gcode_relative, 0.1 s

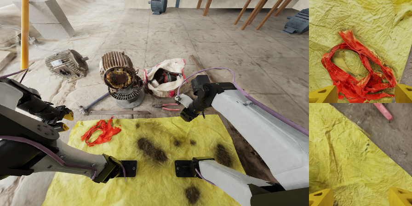R 259 -180 135, 15 4 -99, 70 -71 8, 49. L 200 462 136, -13 -7 -99, 97 18 -14, 49. Camera 53 7 582, 52 0 -85, 0 -100 0

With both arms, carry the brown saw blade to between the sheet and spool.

T1 G91 G1 X-1.0 Y-7.5 Z1.1 A0.0 B0.0 C-1.3 S49.7
T2 G91 G1 X0.2 Y-0.4 Z0.1 A0.0 B-0.2 C0.1 S49.8
